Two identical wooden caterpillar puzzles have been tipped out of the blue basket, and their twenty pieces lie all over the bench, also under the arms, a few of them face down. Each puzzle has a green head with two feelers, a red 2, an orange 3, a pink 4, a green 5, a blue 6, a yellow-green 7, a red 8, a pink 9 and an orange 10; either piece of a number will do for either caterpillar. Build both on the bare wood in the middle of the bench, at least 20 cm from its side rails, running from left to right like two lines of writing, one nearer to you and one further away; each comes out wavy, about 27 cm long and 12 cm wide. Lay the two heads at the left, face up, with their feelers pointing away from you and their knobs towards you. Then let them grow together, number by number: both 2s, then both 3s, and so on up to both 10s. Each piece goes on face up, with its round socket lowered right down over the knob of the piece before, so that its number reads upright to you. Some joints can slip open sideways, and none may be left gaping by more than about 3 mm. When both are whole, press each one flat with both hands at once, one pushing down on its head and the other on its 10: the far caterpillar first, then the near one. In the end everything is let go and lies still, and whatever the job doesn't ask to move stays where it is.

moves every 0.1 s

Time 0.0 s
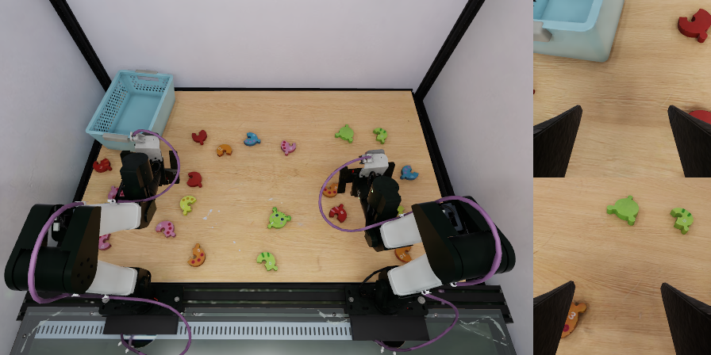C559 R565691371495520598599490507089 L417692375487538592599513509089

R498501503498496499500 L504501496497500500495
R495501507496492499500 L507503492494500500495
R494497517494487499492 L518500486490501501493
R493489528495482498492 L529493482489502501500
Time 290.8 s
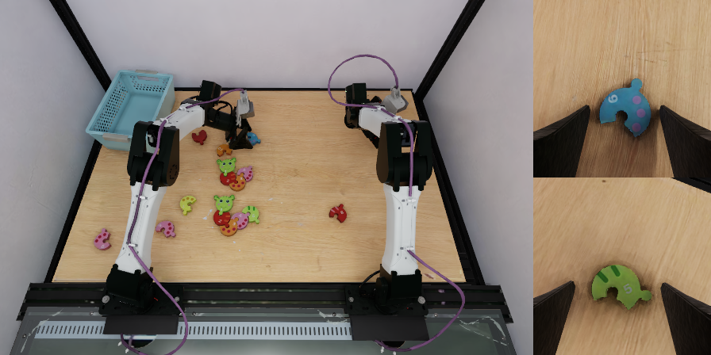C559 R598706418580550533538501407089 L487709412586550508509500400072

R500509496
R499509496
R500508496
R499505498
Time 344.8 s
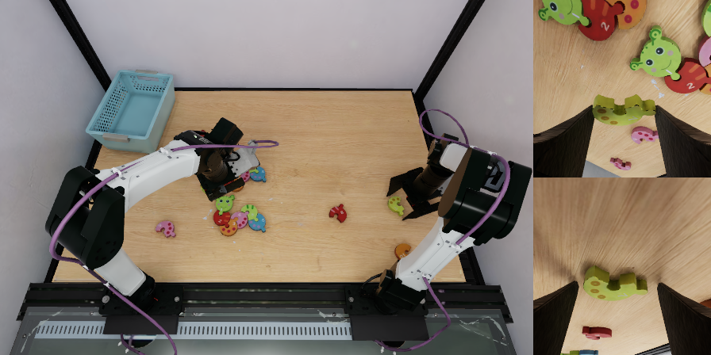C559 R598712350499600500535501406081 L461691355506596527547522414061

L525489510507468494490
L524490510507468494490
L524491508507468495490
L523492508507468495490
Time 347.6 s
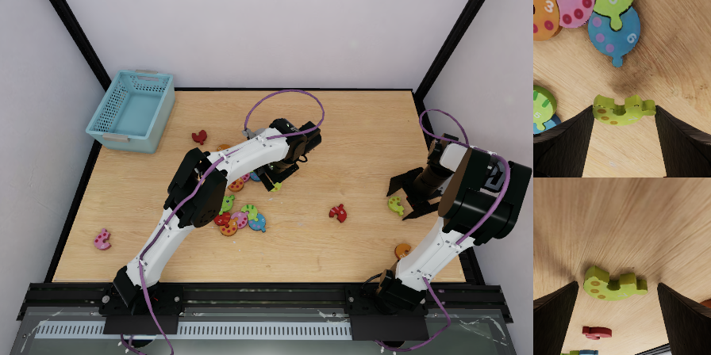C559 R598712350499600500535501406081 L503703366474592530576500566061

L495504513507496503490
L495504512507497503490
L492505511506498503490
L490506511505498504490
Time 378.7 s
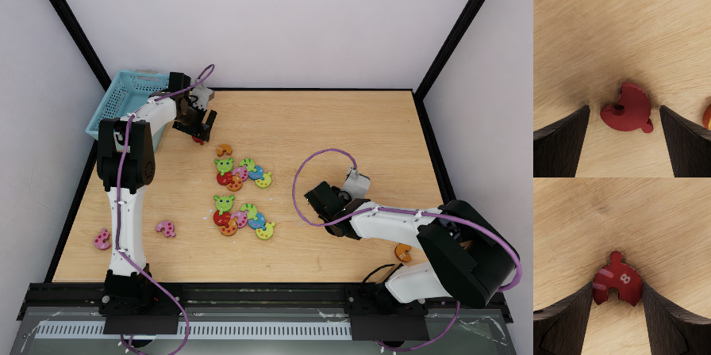C559 R553709343532571562589500454049 L441710416522587544589500455073

R492458509509500508490
R489453512511500510490
R489457512510500509490
R488472510503502507490
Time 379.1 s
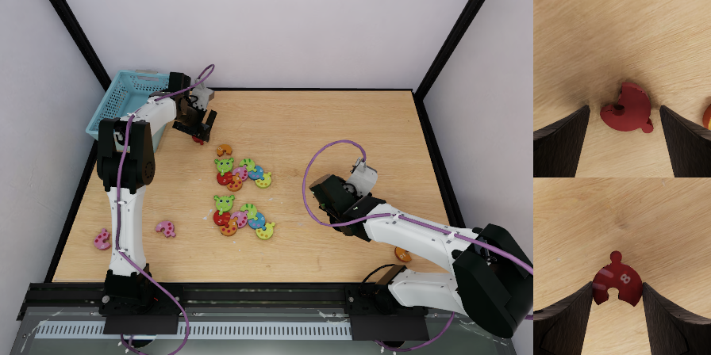C559 R550697346526567570588513455049 L441710416522587544589500455073

R486482510497504505490
R478484519493506505490
R472484525490509505490
R478488520491508505490
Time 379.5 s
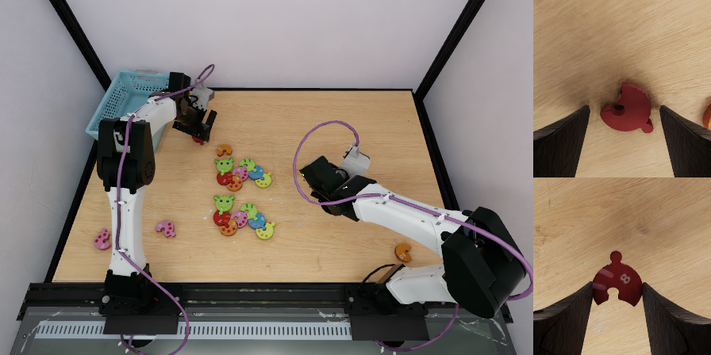C559 R543692353526572565586513451049 L441710416522587544589500455073

R477490520491509505490
R478493519490510505490
R477493521490510504490
R474496524490510504490
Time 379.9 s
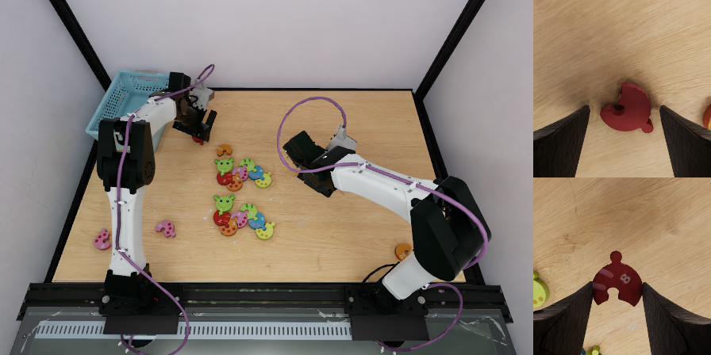C559 R536689360528577557582512444049 L441710416522587544589500455073

R475499523490510504490
R478501520490509503490
R477505521490509503490
R477508521489509502490
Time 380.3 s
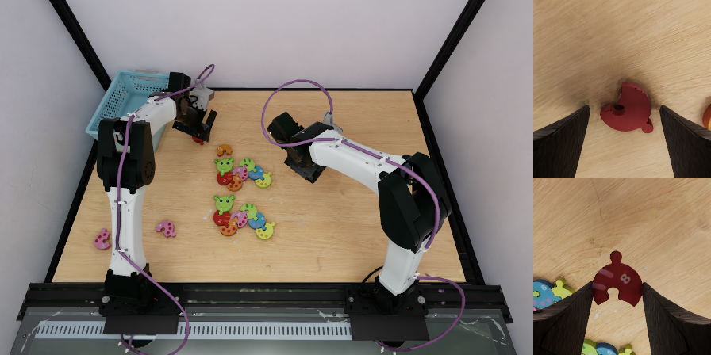C559 R526690370529583548577509437049 L441710416522587544589500455073

R483507515491508502490
R483510515491508502490
R485512512491508501490
R482512516491508501490
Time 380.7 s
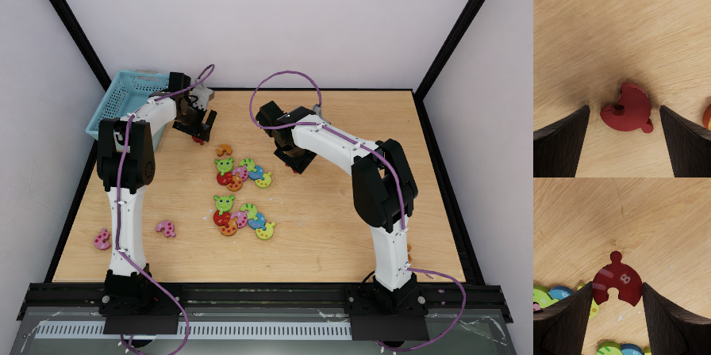C559 R519693377530586540574505432049 L441710416522587544589500455073

R482516517491508501490
R485516512491507501490
R488514511492507501490
R487512505495506501490
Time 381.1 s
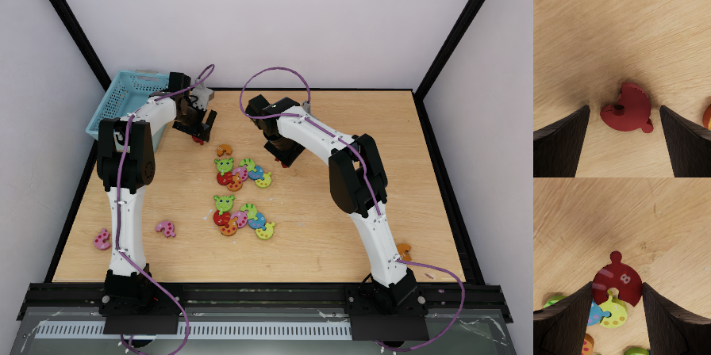C559 R512698384531589534570503429049 L441710416522587544589500455073

R487511500497504501490
R490509495497503501490
R492508495499503501490
R491508496
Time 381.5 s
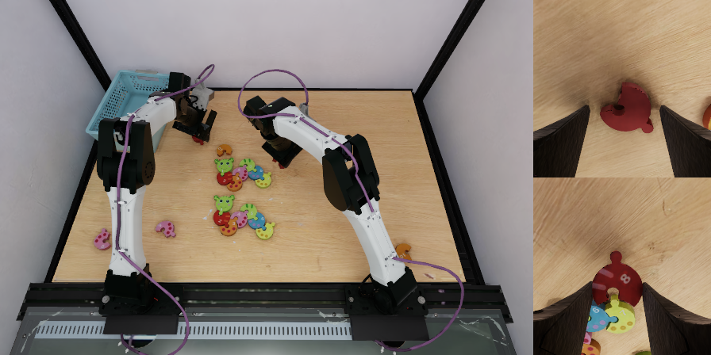C559 R511701385531590531568502427049 L441710416522587544589500455073

R490509496
R491508495
R491509493
R492509492
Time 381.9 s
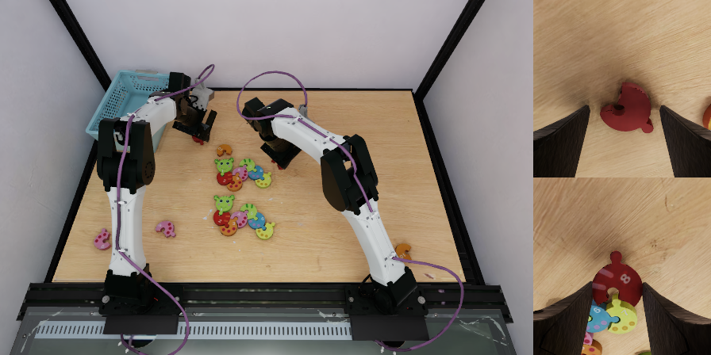C559 R510702385531590531567502426049 L441710416522587544589500455073

R493510491
R494511489
R495509489
R495505491499501500490
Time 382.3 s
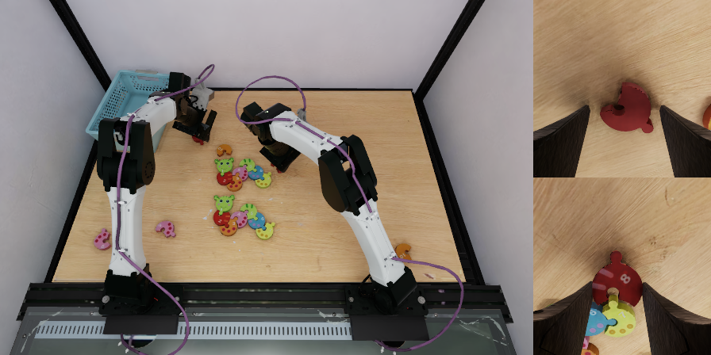C559 R510705383532590530567501426049 L441710416522587544589500455073

R495502494
R495500495
R495500495
R495500495
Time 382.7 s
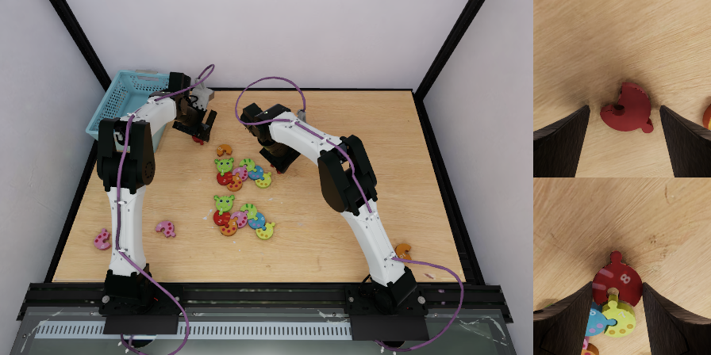C559 R509705383532590530567501426049 L441710416522587544589500455073

R495500496
R497500497
R499500498
hold
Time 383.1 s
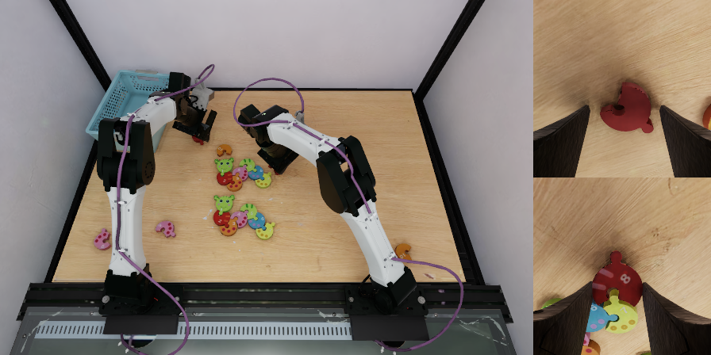C559 R508705382531590530567502426049 L441710416522587544589500455073

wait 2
R499500500500498499490
R496500499500496500490
R495501498500497500490
R494502497
R495503496
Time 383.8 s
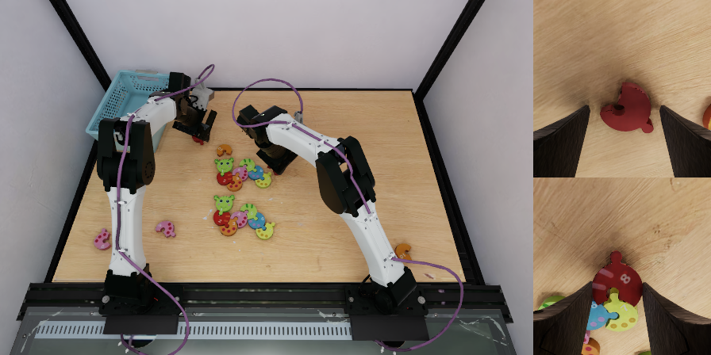C559 R507705381531590530567502426049 L441710416522587544589500455073

R495504496
R497505496
R497506495
R497506495
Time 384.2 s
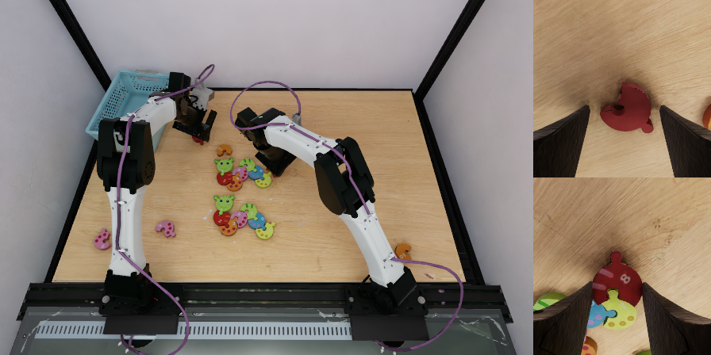C559 R506706380531590530568501427049 L441710416522587544589500455073

R497504496
R496502497
R497500497
R497499497
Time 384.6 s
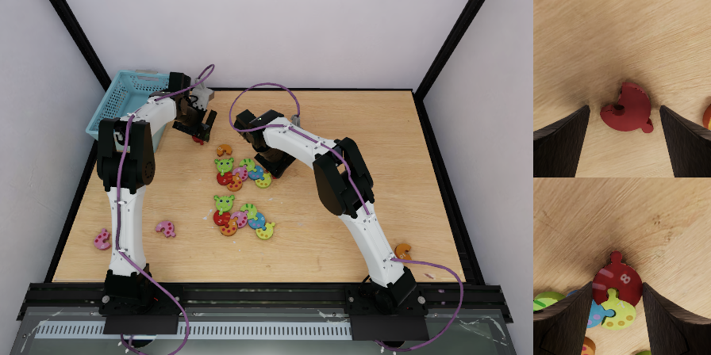C559 R506707379531590530568501427049 L441710416522587544589500455073

R497499497
R497499497
R498499498
R498499499
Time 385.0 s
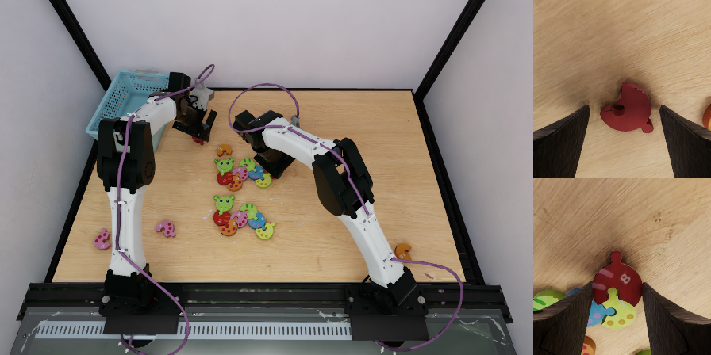C559 R505707379531590530568501427049 L441710416522587544589500455073

R499499499
R499499498
hold
hold
hold
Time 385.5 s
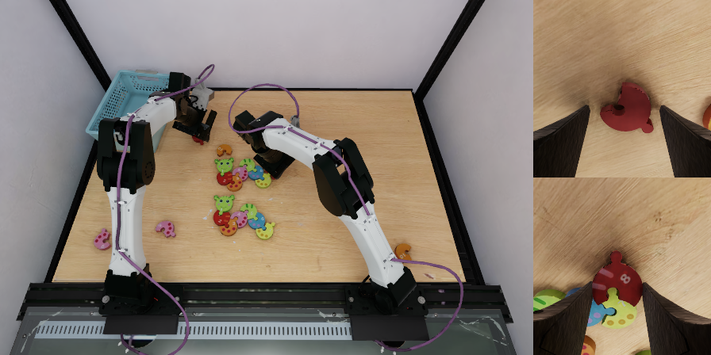C559 R505707379531590531569502427049 L441710416522587544589500455073

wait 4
R499500501502505502490
R498501501504510504490
R498501501504509504490
R498501501503506503490
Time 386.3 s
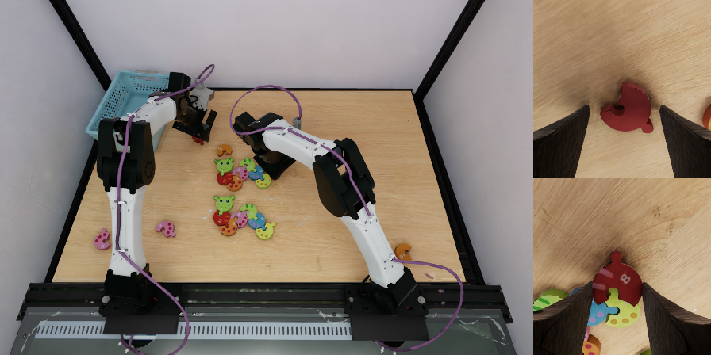C559 R504707378530590531565505424049 L441710416522587544589500455073

R499501501502503502509
R499501501
R499503500500500500500
R499503500499498499500
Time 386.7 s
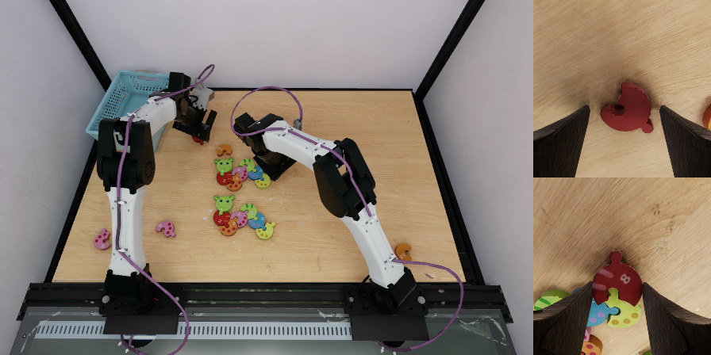C559 R504707378530590532563507423049 L441710416522587544589500455073

R500504500498496498500
R501505500497494497500
R501506501497493496500
R500506501497493496500
R500507502498494497500
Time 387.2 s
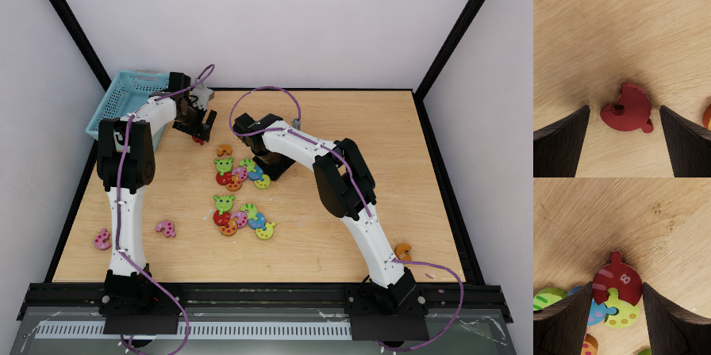C559 R504708378530590532565505425049 L441710416522587544589500455073

R500507503498496497500
R500507504498497497500
R500506504498498498500
R501506504499498498500
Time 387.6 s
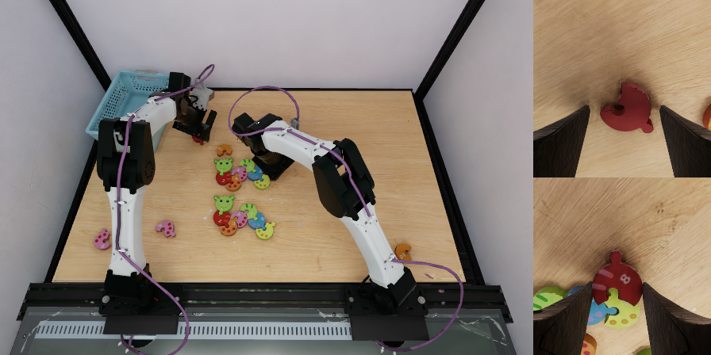C559 R503708378529590532567505426049 L441710416522587544589500455073

R502506503499498497500
R502506503499498497500
R502506503499498497500
R502506502
